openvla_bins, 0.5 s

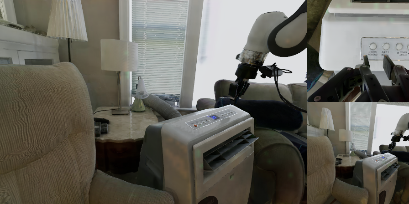R 357 -2 666, -16 89 42, -79 14 -59, 29. Camera 459, 4 -96 -26

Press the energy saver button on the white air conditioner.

133 104 117 128 128 128 254
